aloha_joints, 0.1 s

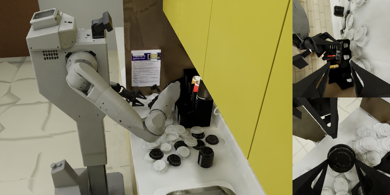R joints -55 -32 76 98 -6 -15 83, 420 51 148, -46 35 -82, 69 72 -8, 72. L joints -43 8 -8 -133 -90 -16 14, 347 91 154, 85 -45 -26, -24 11 -96, 55. Camera 126 -1529 1305, 12 82 -56, 99 -15 0
[-0.757, 0.131, -0.134, -2.324, -1.563, -0.283, 0.248, 0.61, -0.959, -0.557, 1.332, 1.707, -0.104, -0.259, 1.443, 0.79]

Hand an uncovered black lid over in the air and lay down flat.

[-0.757, 0.129, -0.136, -2.323, -1.575, -0.274, 0.241, 0.60, -0.960, -0.556, 1.329, 1.703, -0.110, -0.257, 1.445, 0.75]
